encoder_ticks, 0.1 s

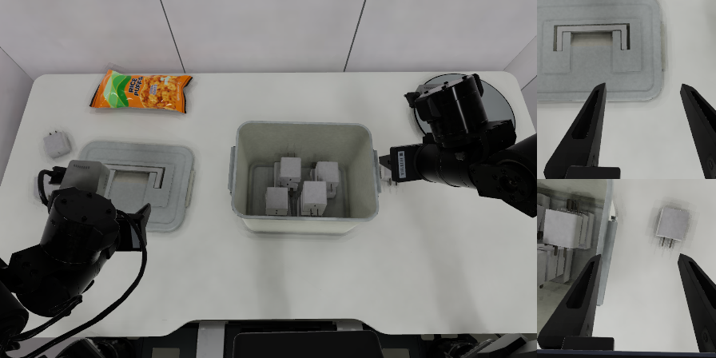R joints 27 101 -96 55 -6 17, 324 -192 176, 49 12 -86, 16 -99 -4, 61. L joints -38 71 -59 38 23 -25, 238 247 173, 70 -4 -71, -6 -100 -1, 61. Camera 77 27 673, 38 0 -92, 0 -100 0
2360,3194,959,2678,1975,2239,61,1616,2861,1379,2475,2309,1768,61

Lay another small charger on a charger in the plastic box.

2260,3174,1160,2493,2012,2143,62,1616,2861,1379,2475,2309,1768,61
